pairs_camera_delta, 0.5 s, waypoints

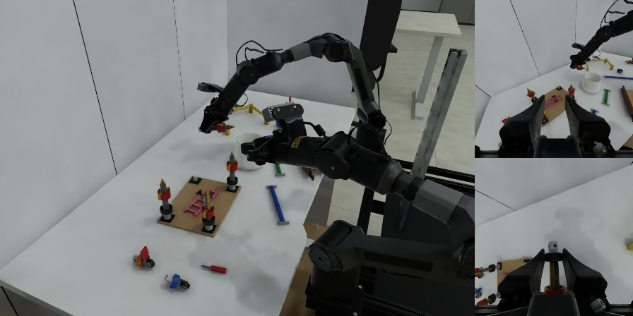R -96 -98 1140, -58 72 39, 45 -11 89, 31. L 35 -25 776, -63 -9 77, 77 -21 61, 36. Camera 643, 0 -84 -55

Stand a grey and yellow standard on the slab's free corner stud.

R: position x=+22 y=+4 z=-26 rotation rx=-12.0 ry=+7.5 rz=+0.2 grip=-11 | L: position x=-10 y=-46 z=+59 rotation rx=+3.5 ry=+3.7 rz=+10.7 grip=-1
